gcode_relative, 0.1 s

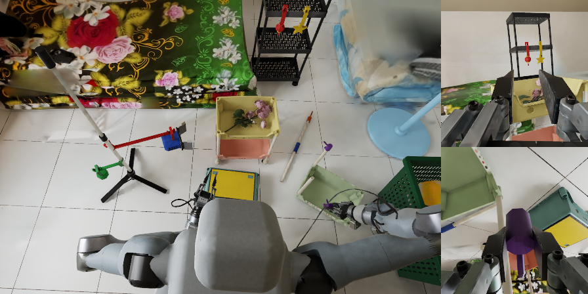R 315 -467 289, 37 43 -82, -66 74 9, 24. L 375 72 456, 91 -27 33, -25 -96 -8, 25. Camera -48 40 1535, 45 1 -89, 6 -100 2

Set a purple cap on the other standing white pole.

T1 G91 G1 X14.3 Y3.4 Z14.2 A0.2 B-1.0 C1.3 S0.0
T2 G91 G1 X0.0 Y0.0 Z0.0 A0.0 B0.0 C0.0 S25.7
